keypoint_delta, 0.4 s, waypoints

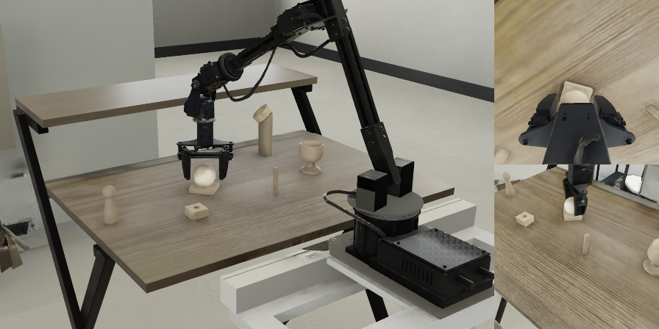R -73 418 1108, 0 100 -1, 100 1 4, 56. Camera 454, 0 34 94, 100 -1 0

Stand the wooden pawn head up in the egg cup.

R493462498497500501506499500
